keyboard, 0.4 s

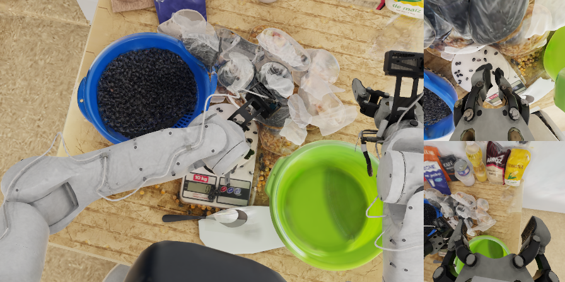R 316 973 297, 7 60 79, 100 0 -9, 120. L 65 1207 242, 24 95 22, 68 0 -73, 5. Camera 1277, 0 98 19, 100 0 0

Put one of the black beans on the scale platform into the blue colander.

L> a85 r54 w39 x5
